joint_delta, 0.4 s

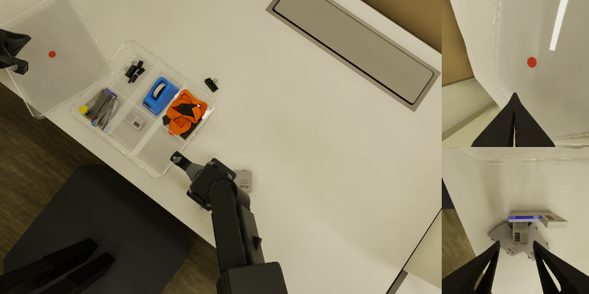R joints -71 40 104 -82 -55 37 56, 421 -216 59, 0 -1 -100, 100 0 0, 56. L joints 7 -53 -21 92 -26 -35 -17, 431 412 53, 70 1 -71, -71 0 -70, 0. Camera 432 -232 832, 10 7 -99, 60 -80 0

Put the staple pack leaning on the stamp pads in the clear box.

R500500496509505503489502
